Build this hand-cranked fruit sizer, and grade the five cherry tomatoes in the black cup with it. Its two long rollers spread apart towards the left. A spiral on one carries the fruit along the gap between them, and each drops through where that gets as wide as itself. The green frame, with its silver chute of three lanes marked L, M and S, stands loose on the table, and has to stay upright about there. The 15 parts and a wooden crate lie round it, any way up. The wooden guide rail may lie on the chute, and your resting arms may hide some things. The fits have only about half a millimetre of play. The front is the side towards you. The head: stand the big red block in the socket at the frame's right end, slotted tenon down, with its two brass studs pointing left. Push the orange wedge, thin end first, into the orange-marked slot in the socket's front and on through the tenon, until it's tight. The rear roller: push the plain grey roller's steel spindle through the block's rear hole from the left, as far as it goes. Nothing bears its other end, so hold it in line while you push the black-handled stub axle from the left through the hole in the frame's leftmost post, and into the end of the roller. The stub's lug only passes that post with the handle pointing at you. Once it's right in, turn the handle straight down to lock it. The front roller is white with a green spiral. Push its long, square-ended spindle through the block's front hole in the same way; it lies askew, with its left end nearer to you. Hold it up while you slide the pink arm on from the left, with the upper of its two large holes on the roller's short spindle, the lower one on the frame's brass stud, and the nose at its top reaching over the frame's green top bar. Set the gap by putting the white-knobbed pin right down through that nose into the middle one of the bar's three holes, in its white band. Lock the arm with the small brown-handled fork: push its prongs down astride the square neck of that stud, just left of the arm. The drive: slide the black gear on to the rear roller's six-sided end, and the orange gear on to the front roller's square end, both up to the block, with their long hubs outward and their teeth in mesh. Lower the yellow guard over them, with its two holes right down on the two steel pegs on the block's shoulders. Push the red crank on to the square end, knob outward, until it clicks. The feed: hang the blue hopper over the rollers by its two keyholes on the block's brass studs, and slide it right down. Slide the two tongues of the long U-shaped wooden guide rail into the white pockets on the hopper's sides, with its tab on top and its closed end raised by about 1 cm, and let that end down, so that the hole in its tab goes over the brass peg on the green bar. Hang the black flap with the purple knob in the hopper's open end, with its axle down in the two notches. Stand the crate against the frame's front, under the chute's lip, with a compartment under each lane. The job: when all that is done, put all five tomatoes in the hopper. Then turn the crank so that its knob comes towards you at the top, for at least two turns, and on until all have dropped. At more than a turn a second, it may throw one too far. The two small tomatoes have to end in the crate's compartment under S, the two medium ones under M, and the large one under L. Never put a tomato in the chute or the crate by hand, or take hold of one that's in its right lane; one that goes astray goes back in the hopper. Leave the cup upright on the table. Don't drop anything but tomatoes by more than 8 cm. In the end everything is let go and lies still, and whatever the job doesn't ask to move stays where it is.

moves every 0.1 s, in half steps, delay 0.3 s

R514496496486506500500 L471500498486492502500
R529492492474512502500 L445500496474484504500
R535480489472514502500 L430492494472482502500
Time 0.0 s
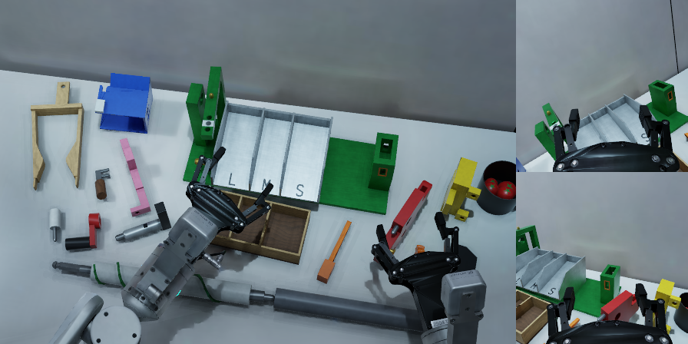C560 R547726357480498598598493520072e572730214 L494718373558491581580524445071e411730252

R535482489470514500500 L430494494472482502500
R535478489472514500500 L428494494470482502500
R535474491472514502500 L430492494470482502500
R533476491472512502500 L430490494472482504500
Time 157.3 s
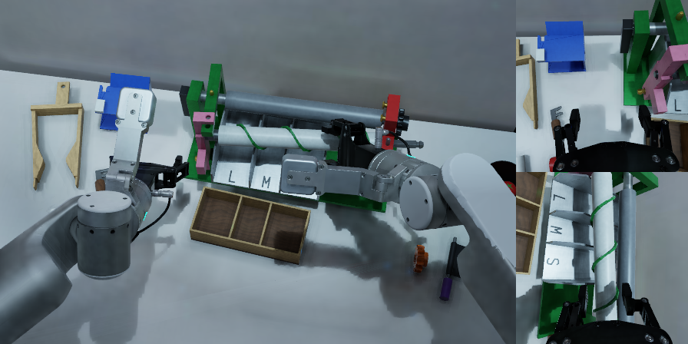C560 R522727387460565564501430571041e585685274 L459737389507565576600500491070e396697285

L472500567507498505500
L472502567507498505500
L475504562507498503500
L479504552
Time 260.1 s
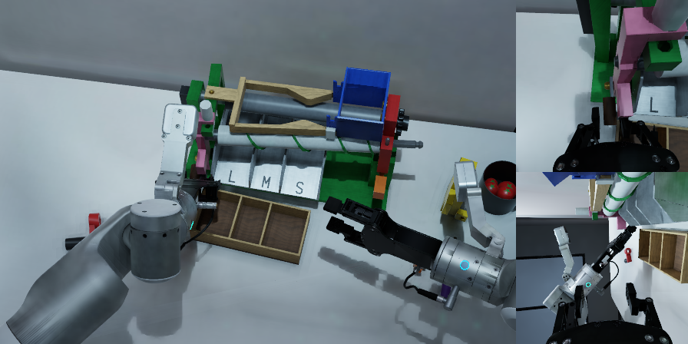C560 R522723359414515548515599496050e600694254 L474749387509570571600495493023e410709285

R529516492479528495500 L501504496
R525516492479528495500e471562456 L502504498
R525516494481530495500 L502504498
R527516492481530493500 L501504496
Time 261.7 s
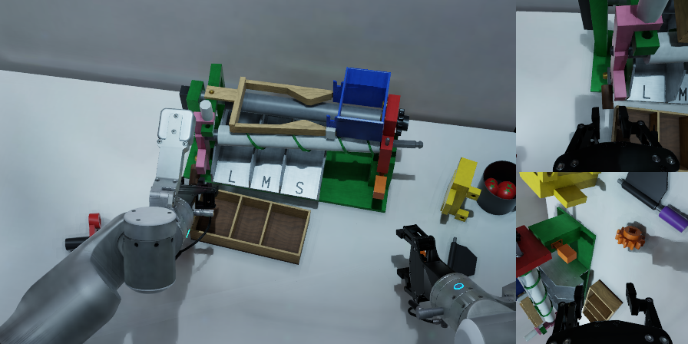C560 R549741352483573566505567426051e589716239 L473745383509570571600495492023e408709284

R526514500482526490500
R521516503483522492500e506470542
R513510504489514496500e517466532
R513508508497506496500
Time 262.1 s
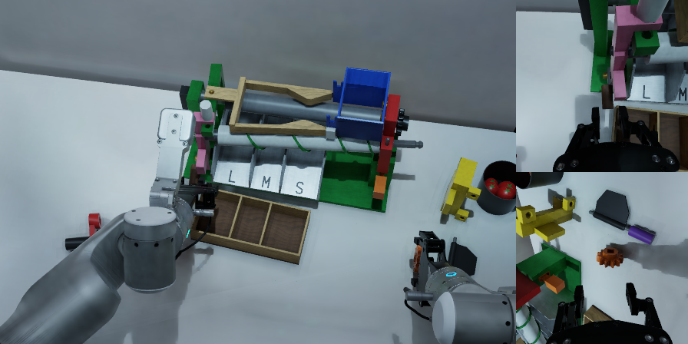C560 R555744351501583556493556417051e588714246 L473745383509570571600495492023e408709284

R507512509500504498500
R505514507e510484513
R501512508498502498500e512480514
R512508510497504496500
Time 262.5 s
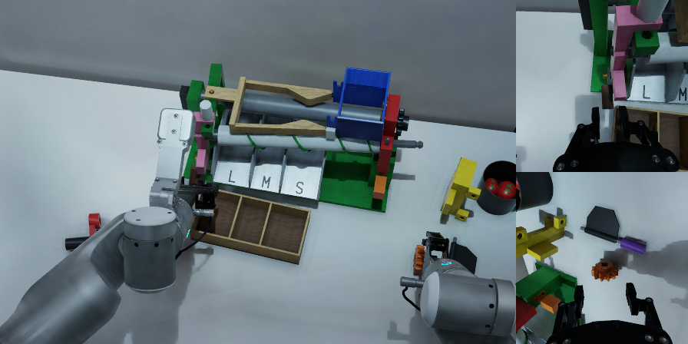C560 R557747352506585552489552415051e589710251 L473745383509570571600495492023e408709284

R505510509
R503510508
R501506504
Re503490508
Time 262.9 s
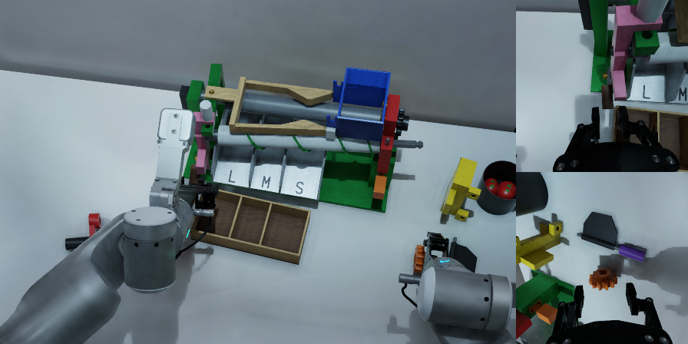C560 R558750353508586550488551415051e590708252 L473745383509570571600495492023e408709284

Re505490507
R505496503
R503496504
hold
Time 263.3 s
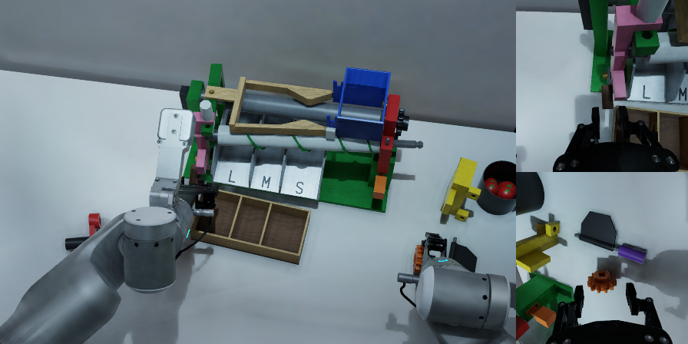C560 R557751354507586550488550415051e590708252 L473745383509570571600495492023e408709284

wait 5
R499512506498502500500
R500520512
R500520512
R501516510
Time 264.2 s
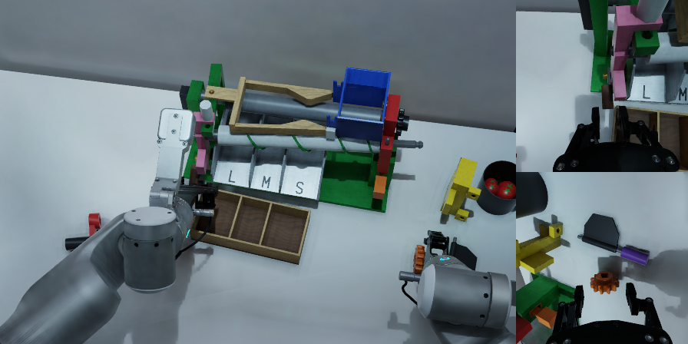C560 R558751354508586550487550415051e590708253 L473745383509570571600495492023e408709284

R499516508
R499516506
R499516504
R499516504
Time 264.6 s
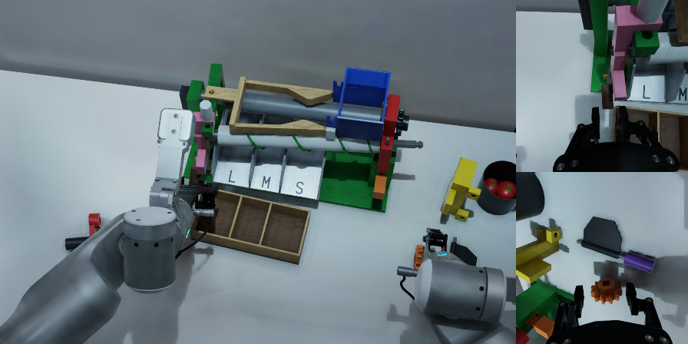C560 R558754357509586550486550415051e589708254 L473745383509570571600495492023e408709284

R499514504
R498508500500498500460
R500504498500498500460
R500502498500500500461
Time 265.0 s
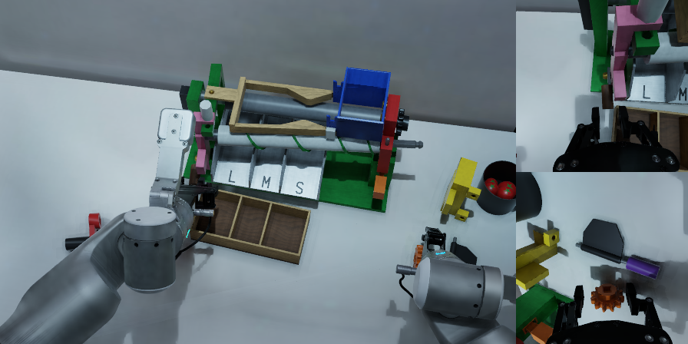C560 R559757358509586550486550415051e588709255 L473745383509570571600495492023e408709284

R502502498500500500463
R500502498500500500463
R500502498500500500463
hold
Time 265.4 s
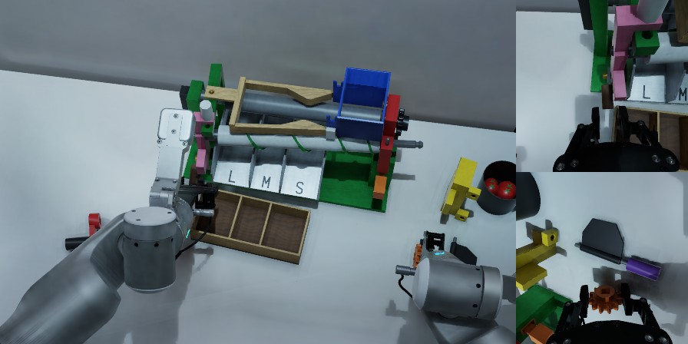C560 R558757358508586550487550415038e588709255 L473745383509570571600495492023e408709284

hold
R500478502
R501454504504500499490
R505434521516498496490
R509432531523498494490
R510434539530496496490
R510438541534496495490
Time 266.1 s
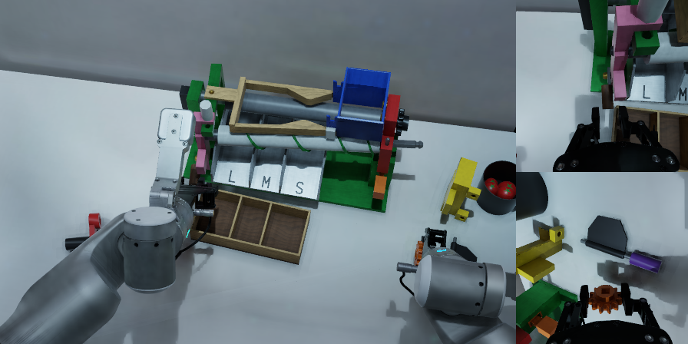C560 R558752359509585551487552416038e588708255 L473745383509570571600495492023e408709284

R510444541533496493490
R508446541533496493490
R511454545533496493490
R511462547533496493490e484524486
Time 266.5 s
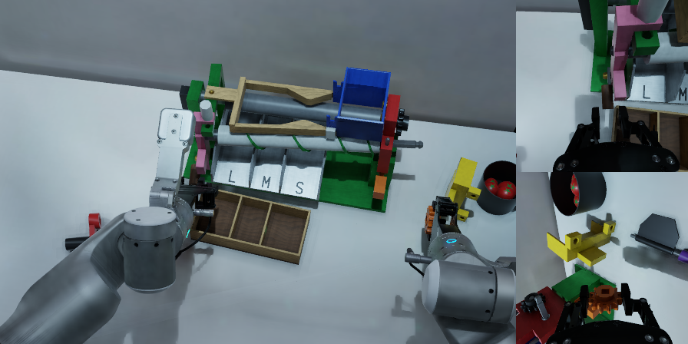C560 R560739367510572569492570429038e590708253 L473745383509570571600495492023e408709284

R512480553531498493490e476528491
R507496549528498496490
R509502535518498497490
R504502530514498498490
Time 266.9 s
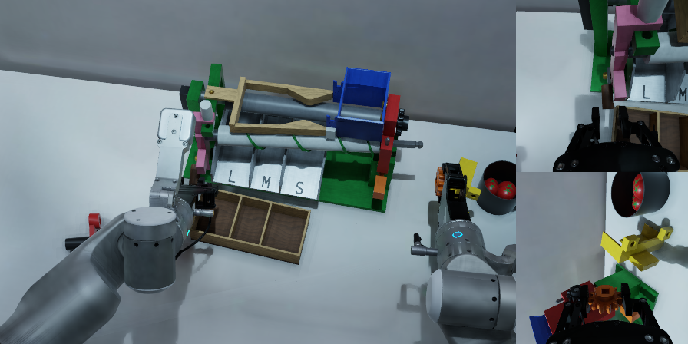C560 R563729377512551585498586448038e589711251 L473745383509570571600495492023e408709284

R500498530516498498490
R498502527514498498490
R501502520510500499490
R494502515
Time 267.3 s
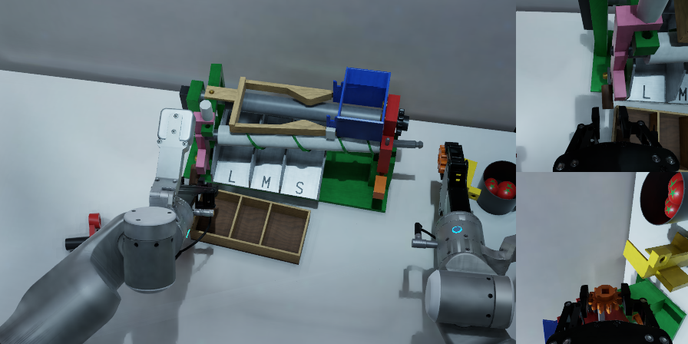C560 R564729384511538592501592461038e586714250 L473745383509570571600495492023e408709284

R487500510504500499490
R483496509
R485496508504498499490
R485496510
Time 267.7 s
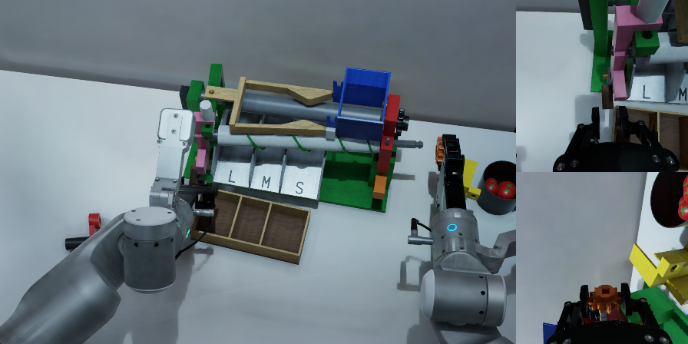C560 R563730388511532594502594467038e583715251 L473745383509570571600495492023e408709284

R491496507
R494496503
R498494502
R498496502
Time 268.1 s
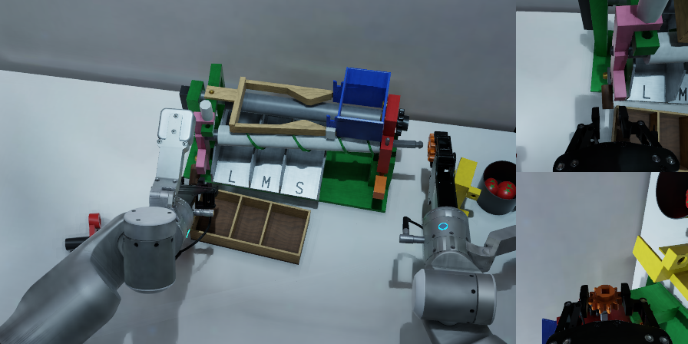C560 R561730389511531594503595468038e581715252 L473745383509570571600495492023e408709284

R498496502
R498496502
R498496502
hold
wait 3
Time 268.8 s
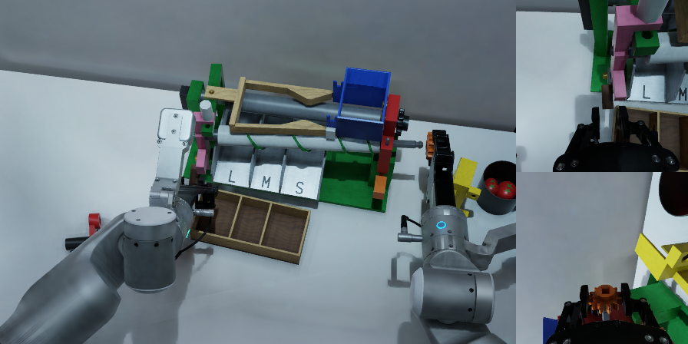C560 R561729389511531595503595469038e581715253 L473745383509570571600495492023e408709284

R494500499
R486500500
R488500500
R492500499
R496500499
R494502499490500501490
R492504499480500503490
